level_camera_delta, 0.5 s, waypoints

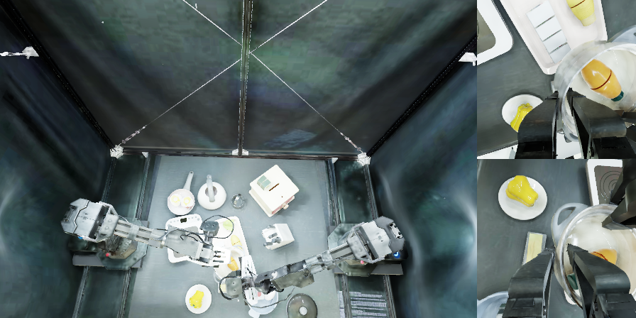R -11 1100 64, -69 72 5, -14 -21 97, 11. L -63 1099 122, 22 97 -1, 97 -22 -9, 6. Camera 1241, 2 90 44, 100 -2 0

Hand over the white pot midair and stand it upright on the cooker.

R500500501500500500517 L498501500500500501494
